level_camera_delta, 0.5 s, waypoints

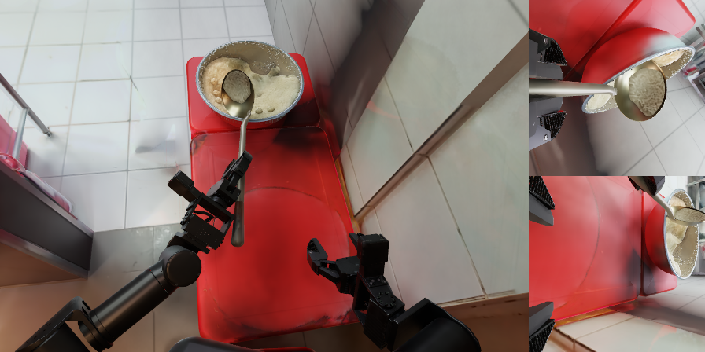R 226 747 233, -14 59 80, 99 1 16, 82. L 3 781 452, 33 22 92, 52 -85 2, 20. Camera 931, 8 89 46, 100 -8 0

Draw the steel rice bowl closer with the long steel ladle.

L502519448497502501480
